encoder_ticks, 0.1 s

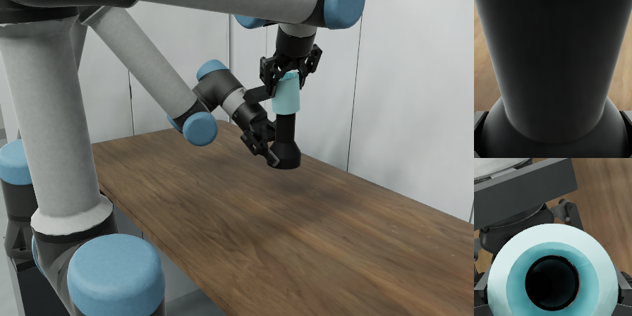R joints -177 -93 102 -114 -65 -76, 504 12 282, 21 43 -88, 97 -18 15, 60. L joints -202 -72 125 -183 -130 37, 514 13 116, 21 -78 -59, -96 -26 0, 77. Camera -161 -741 502, 54 76 -36, 82 -58 0
29,987,3210,755,1309,1183,60,-256,1230,3472,-37,572,2471,77

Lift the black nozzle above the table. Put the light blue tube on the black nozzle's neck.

34,1007,3179,799,1300,1186,20,-256,1230,3472,-37,572,2471,37
